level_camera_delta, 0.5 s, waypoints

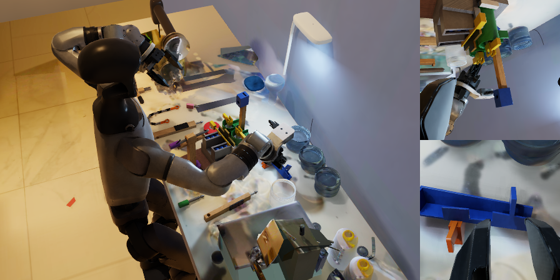R 209 945 767, 48 80 36, 62 -3 -78, 23. L -112 808 982, 73 64 -26, 48 -20 86, 69. Camera 1028, 0 75 67, 100 0 0

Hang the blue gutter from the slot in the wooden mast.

R529544509499511498501 L500500500500500500501
